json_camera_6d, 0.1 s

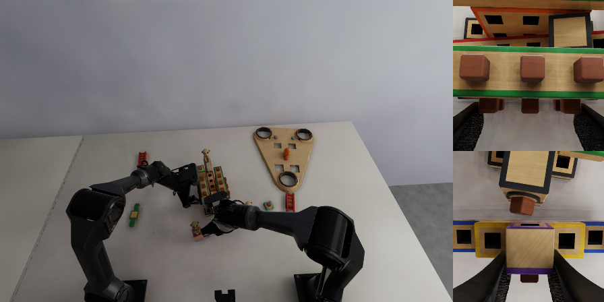R -7 261 818, -6 44 90, 93 -29 21, 31. L -119 162 921, 53 43 73, 21 77 -60, 77. Camera 887, -3 -62 -79
{"right": {"position": [-0.007, 0.261, 0.818], "rotation": [-0.349, -0.852, 0.389, 0.935, -0.289, 0.206], "gripper": 0.031}, "left": {"position": [-0.119, 0.162, 0.921], "rotation": [0.820, -0.477, -0.314, 0.215, 0.767, -0.604], "gripper": 0.077}}

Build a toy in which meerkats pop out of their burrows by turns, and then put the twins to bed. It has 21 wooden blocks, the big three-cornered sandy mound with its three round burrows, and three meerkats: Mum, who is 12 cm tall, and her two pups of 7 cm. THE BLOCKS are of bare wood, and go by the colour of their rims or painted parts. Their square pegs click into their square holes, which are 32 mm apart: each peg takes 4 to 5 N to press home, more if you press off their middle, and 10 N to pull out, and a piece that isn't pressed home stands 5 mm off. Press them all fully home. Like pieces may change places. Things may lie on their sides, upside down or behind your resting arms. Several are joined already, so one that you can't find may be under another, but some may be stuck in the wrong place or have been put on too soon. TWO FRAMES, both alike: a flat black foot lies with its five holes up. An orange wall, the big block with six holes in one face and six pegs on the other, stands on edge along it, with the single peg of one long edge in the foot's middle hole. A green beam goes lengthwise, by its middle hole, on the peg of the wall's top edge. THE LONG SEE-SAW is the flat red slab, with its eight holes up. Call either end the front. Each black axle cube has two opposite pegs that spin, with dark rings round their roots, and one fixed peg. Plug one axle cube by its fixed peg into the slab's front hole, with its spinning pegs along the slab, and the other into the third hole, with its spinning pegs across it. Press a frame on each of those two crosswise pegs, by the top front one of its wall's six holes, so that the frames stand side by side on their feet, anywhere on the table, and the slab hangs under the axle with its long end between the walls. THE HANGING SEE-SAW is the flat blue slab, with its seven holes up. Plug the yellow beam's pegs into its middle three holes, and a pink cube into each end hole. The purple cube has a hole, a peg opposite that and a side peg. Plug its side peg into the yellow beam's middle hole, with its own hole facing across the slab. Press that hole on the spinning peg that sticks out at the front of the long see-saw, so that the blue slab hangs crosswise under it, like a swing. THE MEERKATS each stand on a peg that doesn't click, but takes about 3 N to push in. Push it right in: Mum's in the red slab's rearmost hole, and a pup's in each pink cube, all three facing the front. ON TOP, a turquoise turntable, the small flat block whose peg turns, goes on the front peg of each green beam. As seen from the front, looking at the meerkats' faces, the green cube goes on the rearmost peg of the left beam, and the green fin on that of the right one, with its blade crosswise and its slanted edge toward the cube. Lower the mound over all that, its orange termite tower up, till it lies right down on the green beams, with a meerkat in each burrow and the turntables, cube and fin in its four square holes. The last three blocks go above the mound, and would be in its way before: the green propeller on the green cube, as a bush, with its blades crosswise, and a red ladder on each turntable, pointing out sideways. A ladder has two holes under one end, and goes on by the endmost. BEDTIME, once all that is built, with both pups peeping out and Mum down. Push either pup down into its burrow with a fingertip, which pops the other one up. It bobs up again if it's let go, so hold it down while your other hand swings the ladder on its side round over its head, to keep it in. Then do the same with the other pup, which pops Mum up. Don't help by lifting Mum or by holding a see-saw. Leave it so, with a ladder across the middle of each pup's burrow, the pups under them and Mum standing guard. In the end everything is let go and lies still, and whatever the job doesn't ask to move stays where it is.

{"right": {"position": [-0.013, 0.257, 0.824], "rotation": [-0.350, -0.860, 0.372, 0.934, -0.289, 0.211], "gripper": 0.000}, "left": {"position": [-0.118, 0.163, 0.918], "rotation": [0.819, -0.477, -0.318, 0.208, 0.764, -0.610], "gripper": 0.036}}
